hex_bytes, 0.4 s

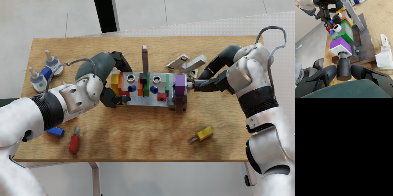R 103 638 364, -83 48 -27, 6 57 82, 23, tips -26 63 123, -24 93 121, -53 37 50. L -61 638 365, 72 70 -3, 5 -1 100, 53, tips 22 49 121, 24 111 119, 49 35 46. Camera 803, -3 89 46, 100 3 0

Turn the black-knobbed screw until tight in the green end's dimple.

80C8047ED7EB7F5803DBB800800800800800800800800800800800800800800800E9E800800800800800800800800800
